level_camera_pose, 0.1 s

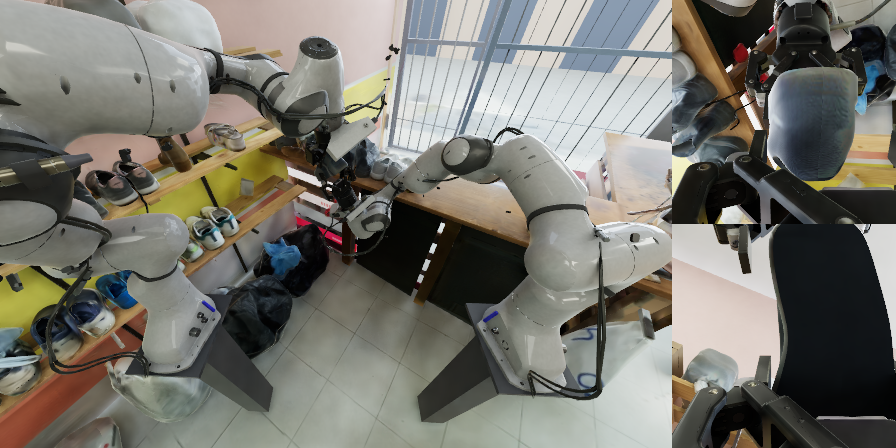R -30 431 744, -40 -91 7, 73 -27 63, 79. L -23 362 683, 2 88 48, -76 33 -56, 89. Camera 716, -1 69 72, 100 2 0
R493608436460409507573473563079 L494590421502588548424533444089

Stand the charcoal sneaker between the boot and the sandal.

R493608436460409507573473563039 L496598426502589546425532442089
